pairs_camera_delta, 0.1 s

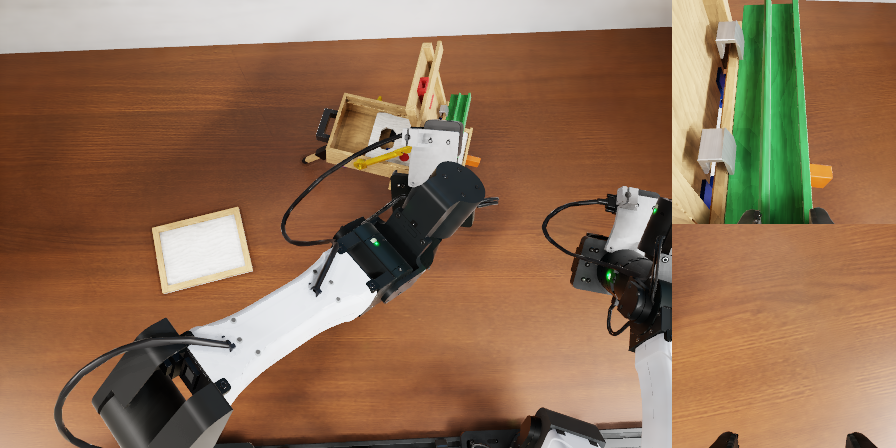R 355 38 762, 11 -21 97, 98 18 -7, 34. L 150 -78 752, 37 -57 74, 92 13 -36, 16. Camera 896, 0 -37 -93

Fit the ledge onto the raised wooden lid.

R: position x=+0 y=+0 z=+0 rotation rx=+0.0 ry=-0.1 rz=+0.1 grip=-1 | L: position x=+3 y=+7 z=+9 rotation rx=-0.1 ry=-0.9 rz=+0.3 grip=-16
